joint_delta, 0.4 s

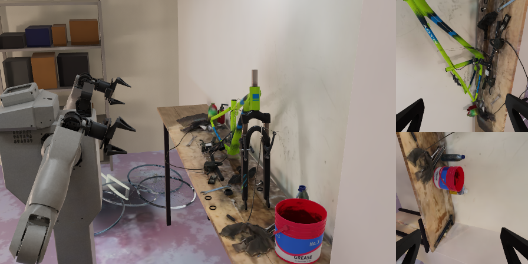R joints 22 -71 -90 154 0 -47 91, 274 -326 491, 92 2 -40, 40 -4 91, 89. L joints -23 72 90 -154 0 46 90, 276 323 493, 92 0 -39, -39 -1 -92, 89. Torso joints -240. Base. Camera 273 -1829 1067, 16 93 -34, 99 -17 0

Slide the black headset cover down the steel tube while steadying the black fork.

R500500500500500500500499 L500500500500500500500499 B520501500
